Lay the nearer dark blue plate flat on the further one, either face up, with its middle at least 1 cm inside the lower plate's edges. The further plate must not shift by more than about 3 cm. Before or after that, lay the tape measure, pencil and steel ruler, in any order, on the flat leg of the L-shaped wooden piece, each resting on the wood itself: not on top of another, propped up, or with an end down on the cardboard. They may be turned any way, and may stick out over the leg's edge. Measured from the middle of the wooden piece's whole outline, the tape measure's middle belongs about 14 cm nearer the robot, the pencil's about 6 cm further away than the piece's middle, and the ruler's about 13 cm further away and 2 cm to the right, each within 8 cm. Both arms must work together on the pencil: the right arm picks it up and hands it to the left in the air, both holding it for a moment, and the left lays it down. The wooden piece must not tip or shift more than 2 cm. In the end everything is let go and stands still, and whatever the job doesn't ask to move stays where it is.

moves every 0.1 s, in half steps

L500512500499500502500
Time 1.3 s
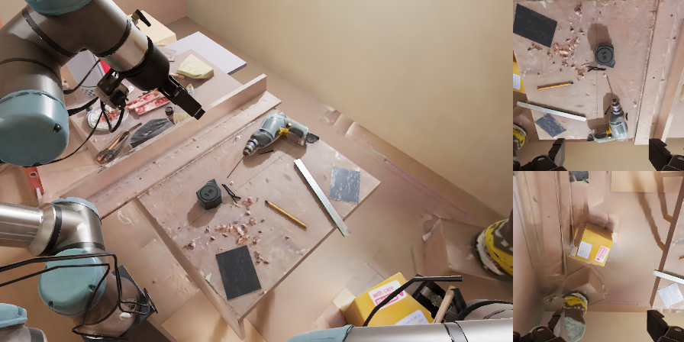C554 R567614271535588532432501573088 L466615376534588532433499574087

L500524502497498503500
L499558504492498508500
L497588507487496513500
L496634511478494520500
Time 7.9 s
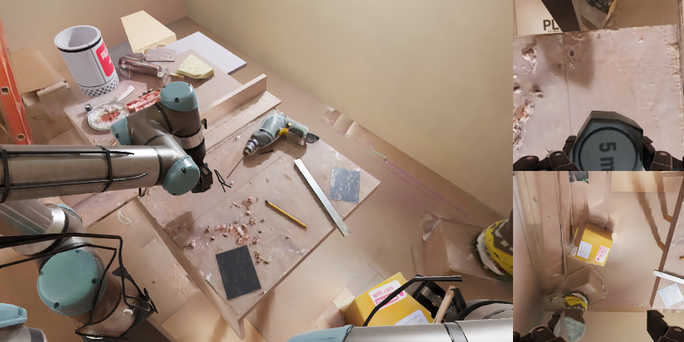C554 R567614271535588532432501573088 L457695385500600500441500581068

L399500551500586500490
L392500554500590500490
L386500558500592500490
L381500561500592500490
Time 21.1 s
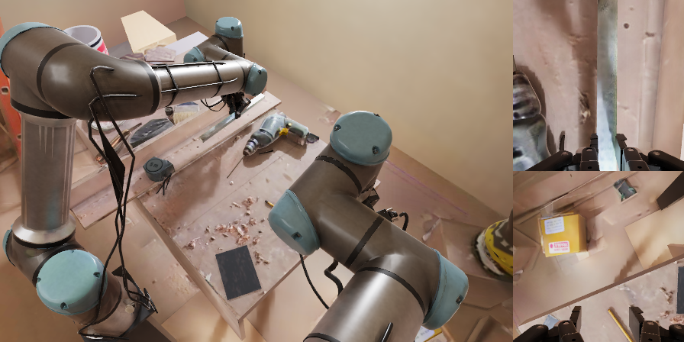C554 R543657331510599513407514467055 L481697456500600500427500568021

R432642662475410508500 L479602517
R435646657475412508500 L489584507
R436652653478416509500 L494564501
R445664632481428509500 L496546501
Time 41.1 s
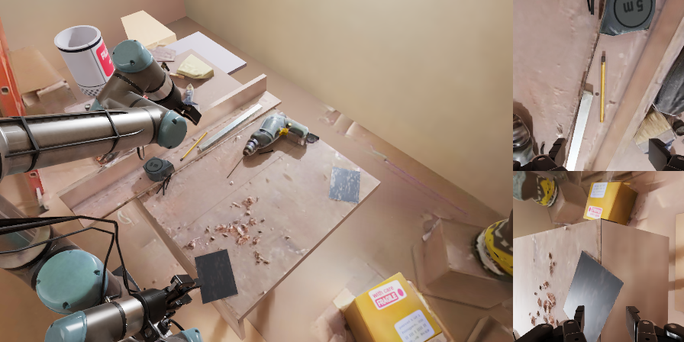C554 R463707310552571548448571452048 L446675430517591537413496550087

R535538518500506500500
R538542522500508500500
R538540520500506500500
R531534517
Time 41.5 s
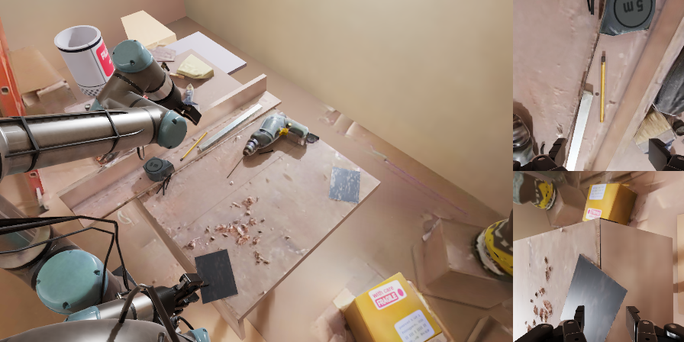C554 R467712313553571547447571453048 L446675430517591537413496550087

R525528517
R517522512500502500460
R512516509500502500460
R508510506500500500460
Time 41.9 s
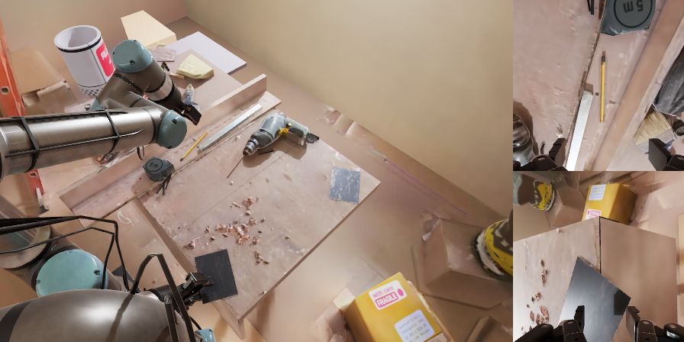C554 R470715314554571546447571454042 L446675430517591537413496550087

R503506505
R501502504500500500464
R501500504500500500480
R499502502500500500488
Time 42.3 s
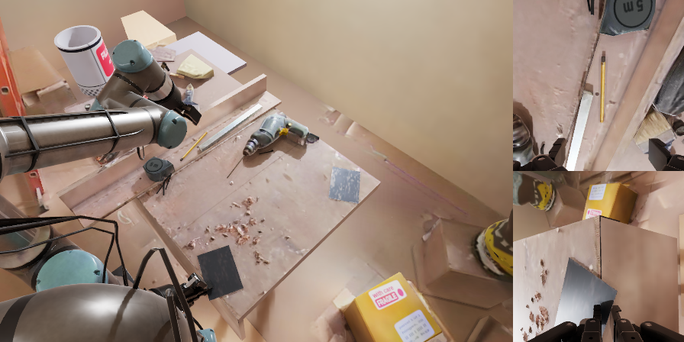C554 R470715315554570546447571454013 L446675430517591537413496550087

R500502502500500500488
R500492502500500500488
R501484504
R503468503
R503454505
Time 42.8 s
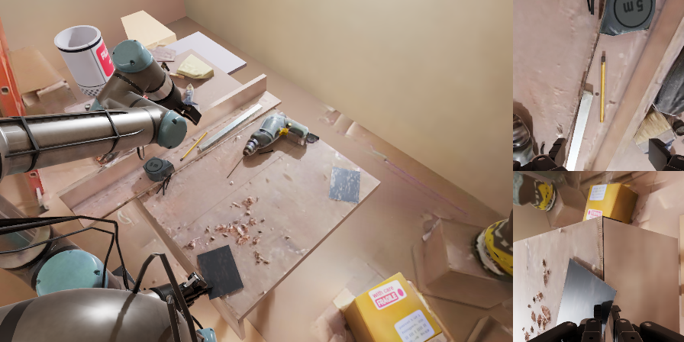C554 R470713315554570546447571454012 L446675430517591537413496550087

R508442508
R511436512500500502489
R516432517500500502490
R521428520500500502492
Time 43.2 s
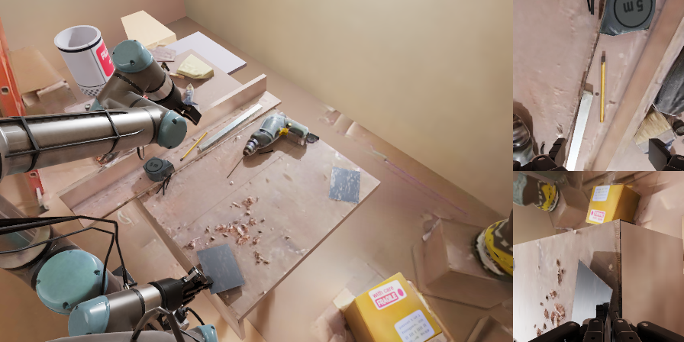C554 R472706316554571546447571454007 L446675430517591537413496550087

R524422525500500500493
R529418528500500500494
R529410528500500500495
R529404526
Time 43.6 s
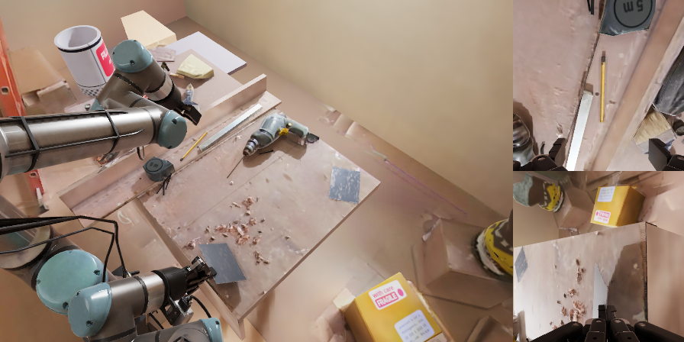C554 R475697319554571546447571454003 L446675430517591537413496550087

R524414521
R518428516
R511450512
R506468507
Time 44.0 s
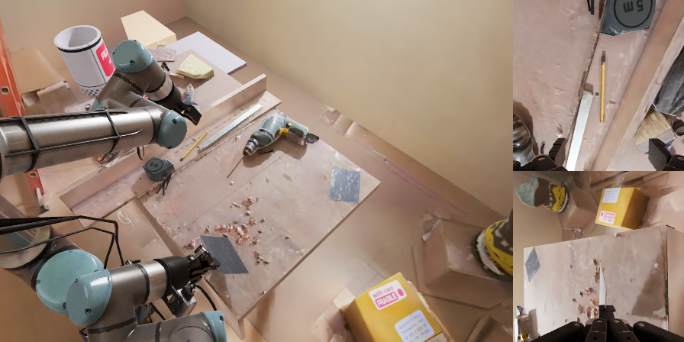C554 R477689321554571546447571454002 L446675430517591537413496550087

R503482505
R501490504
R500494502
R500496502
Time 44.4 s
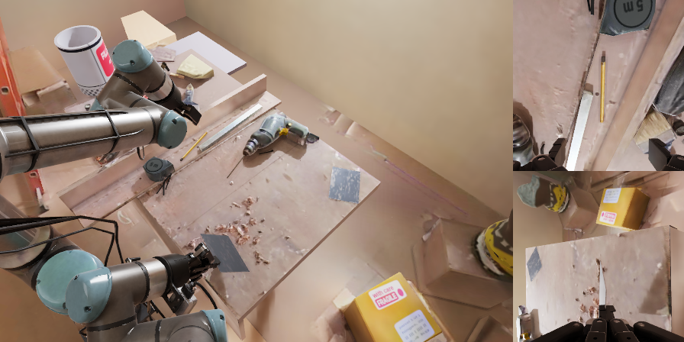C554 R478687321554571546447571454002 L446675430517591537413496550087

R500496502
R500496502
R500496502
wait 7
R507500504
R517500510
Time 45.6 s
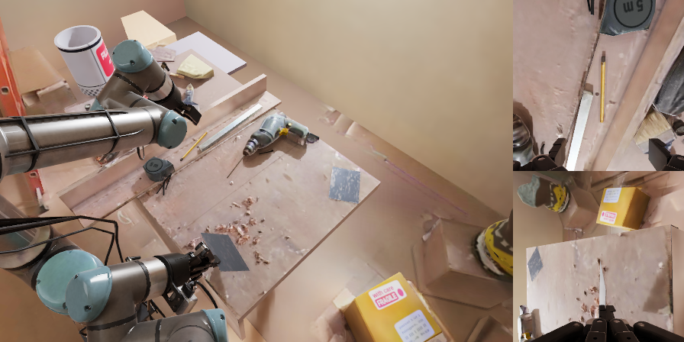C554 R478687321554571546447571454002 L446675430517591537413496550087

R540500530
R562498547
R597498572
R624496590
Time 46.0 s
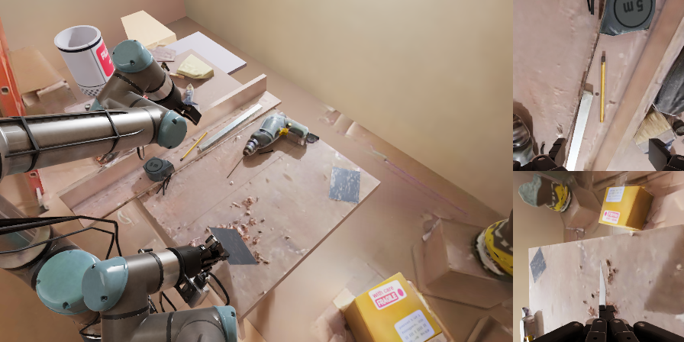C554 R485686327554571546446571454002 L446675430517591537413496550087

R649496607
R666494619
R676494625
R683494629
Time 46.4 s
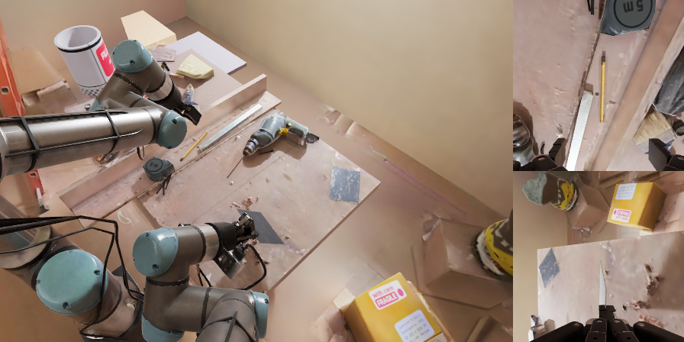C554 R503685340554571546446571454002 L446675430517591537413496550087

R685494631
R685494631
R687494630
R687494630
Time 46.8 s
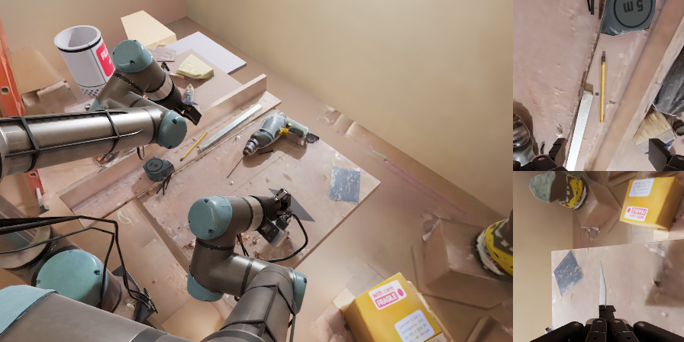C554 R525684356554571546446571454002 L446675430517591537413496550087

R687494630
R685496631
R683502629
R681506630
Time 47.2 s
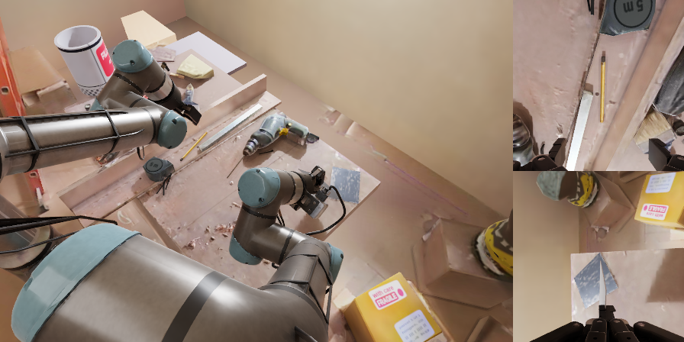C554 R547683372554571546447571454002 L446675430517591537413496550087

R661530616
R641550602
R607564577
R577570556
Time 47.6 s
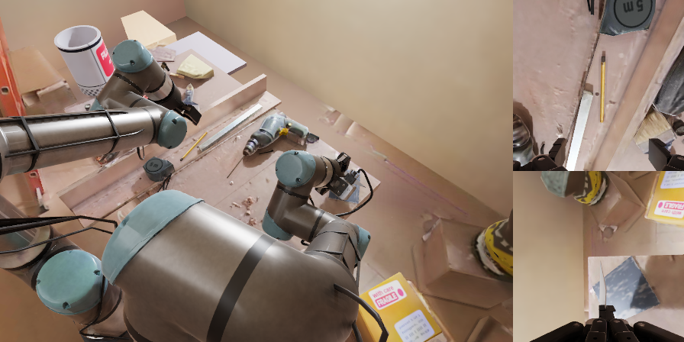C554 R564688385554571546447571454002 L446675430517591537413496550087

R547562534
R527552520
R514538509
R507528504
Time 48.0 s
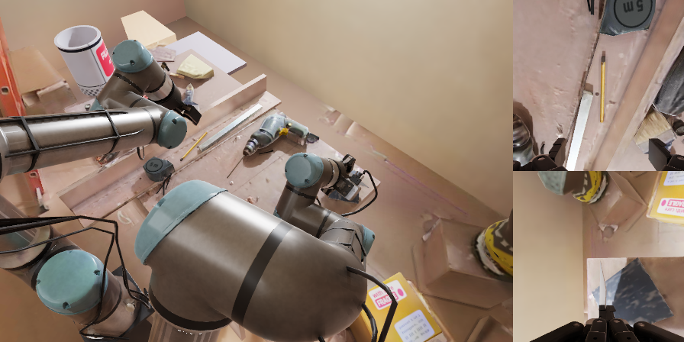C554 R569694388554571546447571454002 L446675430517591537413496550087

R500526500500500500525
R495530497500500500525
R492538492500500500525
R487546489500500500525
